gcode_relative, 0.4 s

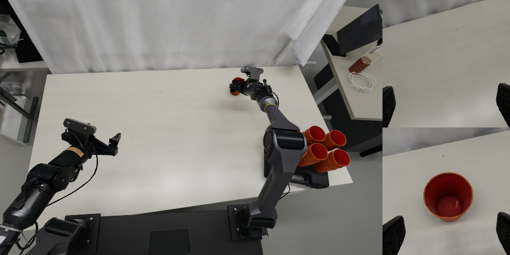R 566 -368 120, 68 -8 -73, -12 -99 -1, 89. L 283 202 241, 77 -27 -58, -34 -94 0, 98. Camera -1 2 865, 43 -13 -90, -7 -99 11

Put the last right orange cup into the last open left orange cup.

T1 G91 G1 X-0.2 Y0.0 Z-0.9 A0.0 B0.0 C0.0 S89.7
T2 G91 G1 X0.0 Y0.0 Z0.0 A0.0 B0.0 C0.0 S99.3
